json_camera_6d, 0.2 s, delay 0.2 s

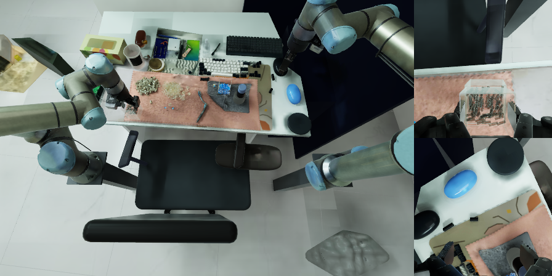R 338 -315 866, -1 33 94, -52 81 -29, 87. L -375 -152 974, 0 33 94, -99 -14 4, 60. Camera 957, 0 -33 -94
{"right": {"position": [0.338, -0.315, 0.866], "rotation": [0.855, 0.492, -0.163, -0.518, 0.806, -0.285], "gripper": 0.087}, "left": {"position": [-0.375, -0.152, 0.974], "rotation": [-0.143, 0.933, -0.330, -0.990, -0.136, 0.043], "gripper": 0.060}}

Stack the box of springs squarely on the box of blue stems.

{"right": {"position": [0.338, -0.315, 0.866], "rotation": [0.855, 0.493, -0.163, -0.519, 0.806, -0.285], "gripper": 0.088}, "left": {"position": [-0.374, -0.161, 0.952], "rotation": [-0.142, 0.933, -0.330, -0.990, -0.136, 0.043], "gripper": 0.019}}
